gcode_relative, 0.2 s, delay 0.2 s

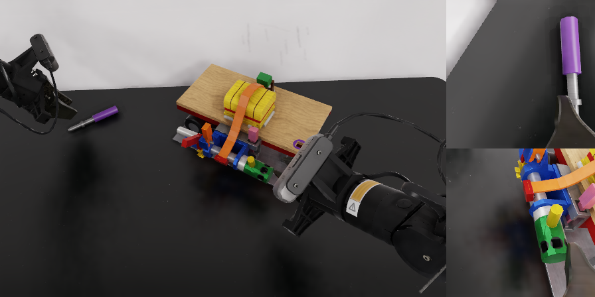R 324 -62 126, 71 51 -49, 70 -62 36, 16. L 531 337 61, 29 -46 -84, -87 -50 -2, 29. Camera 14 19 567, 62 2 -78, -1 -100 -3

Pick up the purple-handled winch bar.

T1 G91 G1 X0.0 Y0.0 Z0.0 A0.0 B0.0 C0.0 S16.7
T2 G91 G1 X2.1 Y-3.4 Z-7.3 A0.0 B0.2 C0.0 S27.7
